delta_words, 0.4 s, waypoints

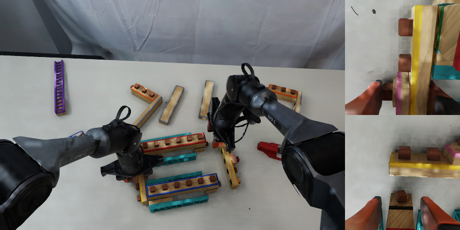R 124 696 389, -16 99 -2, 19 1 -98, 36. L -103 736 283, 2 100 -2, 98 -1 20, 42. Camera 758, 0 83 55, 100 0 0

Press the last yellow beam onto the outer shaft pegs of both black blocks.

R left 4 cw 1 tipleft 1 L tipaway 0 close 42
